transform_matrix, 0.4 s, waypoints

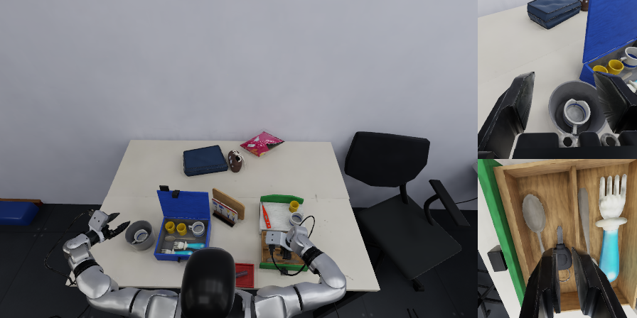R 229 -235 58, 4 18 -98, 99 -16 1, 16. L 305 373 181, 78 -50 -37, -54 -84 0, 57. Camera -116 -47 1008, 66 -2 -75, -1 -100 1
right matrix: 0.155 0.987 0.043 0.229 0.971 -0.160 0.177 -0.235 0.181 0.014 -0.983 0.058; gripper: 0.016
left matrix: 0.314 -0.535 0.784 0.305 -0.198 -0.845 -0.497 0.373 0.929 0.001 -0.371 0.181; gripper: 0.057

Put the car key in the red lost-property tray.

right matrix: 0.181 0.983 0.039 0.225 0.967 -0.185 0.177 -0.229 0.181 0.006 -0.983 0.024; gripper: 0.015
left matrix: 0.312 -0.537 0.784 0.305 -0.197 -0.844 -0.499 0.373 0.929 0.002 -0.369 0.181; gripper: 0.056
